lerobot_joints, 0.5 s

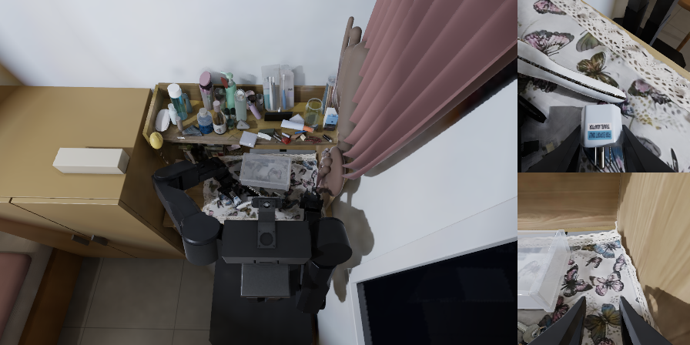R joints 24 -3 -3 -129 3 -2 36, 317 -221 137, 92 -10 -37, -10 -99 0, 30. L joints 60 -35 -93 80 -17 -69 40, 312 146 27, -55 -45 -71, -66 75 4, 35. Camera -193 27 1303, 46 0 -89, 2 -100 1
{"right_j1.pos": 23.9, "right_j2.pos": -3.2, "right_j3.pos": -2.9, "right_j4.pos": -128.6, "right_j5.pos": 2.7, "right_j6.pos": -1.9, "right_j7.pos": 36.4, "right_grip.pos": 30, "left_j1.pos": 60.4, "left_j2.pos": -34.7, "left_j3.pos": -92.7, "left_j4.pos": 80.3, "left_j5.pos": -16.8, "left_j6.pos": -69.3, "left_j7.pos": 39.9, "left_grip.pos": 35}

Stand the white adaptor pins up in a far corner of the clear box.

{"right_j1.pos": 23.9, "right_j2.pos": -3.2, "right_j3.pos": -2.9, "right_j4.pos": -128.6, "right_j5.pos": 2.7, "right_j6.pos": -1.9, "right_j7.pos": 36.4, "right_grip.pos": 30, "left_j1.pos": 65.9, "left_j2.pos": -37.5, "left_j3.pos": -91.7, "left_j4.pos": 92.9, "left_j5.pos": -23.3, "left_j6.pos": -64.9, "left_j7.pos": 40.0, "left_grip.pos": 22}
